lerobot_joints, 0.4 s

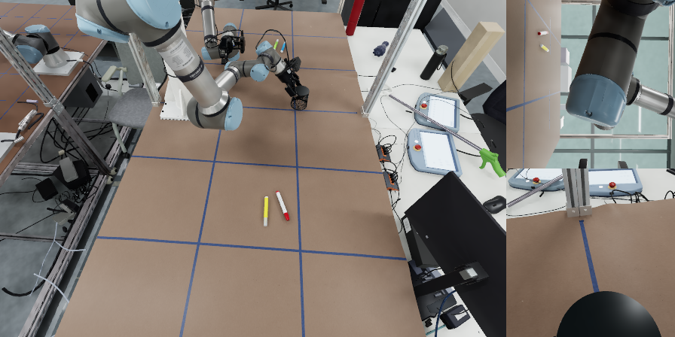R joints 26 -34 69 -76 63 -278, 612 6 107, 68 -12 -72, -19 -98 -1, 83. L joints -11 -109 -86 -214 -97 -97, 202 64 248, -1 -100 4, 0 4 100, 32. Camera 420 -1129 1010, -3 57 -82, 100 6 1
{"right_j1.pos": 25.5, "right_j2.pos": -34.4, "right_j3.pos": 68.5, "right_j4.pos": -76.2, "right_j5.pos": 63.1, "right_j6.pos": -278.1, "right_grip.pos": 95, "left_j1.pos": -10.9, "left_j2.pos": -108.5, "left_j3.pos": -86.2, "left_j4.pos": -213.8, "left_j5.pos": -96.7, "left_j6.pos": -97.1, "left_grip.pos": 37}

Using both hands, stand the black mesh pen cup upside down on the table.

{"right_j1.pos": 24.8, "right_j2.pos": -34.1, "right_j3.pos": 65.0, "right_j4.pos": -73.2, "right_j5.pos": 62.7, "right_j6.pos": -277.7, "right_grip.pos": 49, "left_j1.pos": -10.9, "left_j2.pos": -108.5, "left_j3.pos": -86.2, "left_j4.pos": -213.8, "left_j5.pos": -96.7, "left_j6.pos": -97.1, "left_grip.pos": 37}
